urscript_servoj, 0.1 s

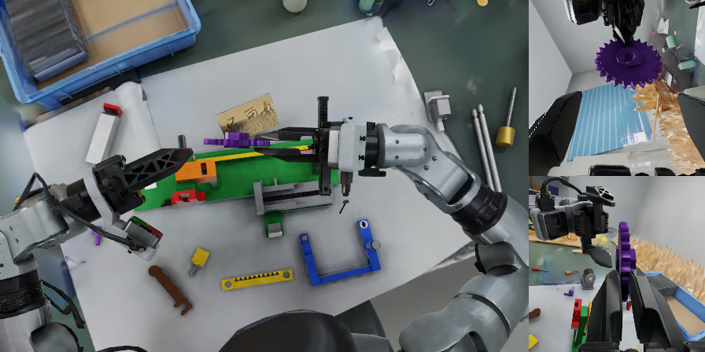R joints -39 -58 14 -19 56 2 40, 287 -36 269, 31 95 8, 92 -32 24, 7. L joints -71 65 -34 27 20 -76 -6, 300 57 277, 17 -99 -4, 24 8 -97, 81. Camera 155 4 824, 17 -5 -98, -30 -95 0
servoj([-0.6790, -1.0185, 0.2487, -0.3350, 0.9838, 0.0317, 0.6909]) # right
rq_move(233) # right
servoj([-1.2428, 1.1313, -0.5874, 0.4649, 0.3510, -1.3219, -0.1037]) # left
rq_move(3) # left

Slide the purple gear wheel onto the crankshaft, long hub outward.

rq_move(255) # right
servoj([-1.2684, 1.0872, -0.5801, 0.5198, 0.3992, -1.3898, -0.0815]) # left
rq_move(0) # left
